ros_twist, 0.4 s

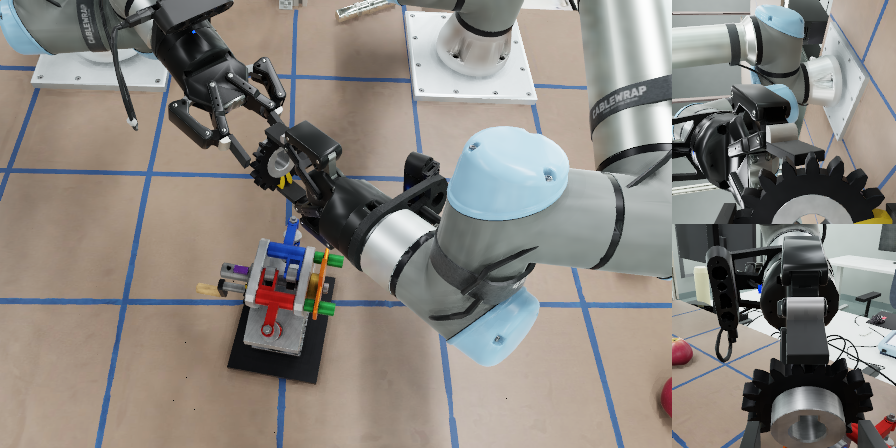R 474 -26 294, 74 61 -28, 65 -76 5, 54. L 493 -9 298, -74 -63 -24, 21 12 -97, 78. Camera 866 18 799, -50 6 -87, 2 100 6

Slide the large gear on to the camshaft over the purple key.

right_twist: {linear: {x: 0.005, y: 0.004, z: -0.001}, angular: {x: 0.00, y: 0.00, z: 0.00}}
right_gripper: {position: 0.054}
left_twist: {linear: {x: 0.000, y: 0.000, z: 0.000}, angular: {x: 0.00, y: 0.00, z: 0.00}}
left_gripper: {position: 0.065}
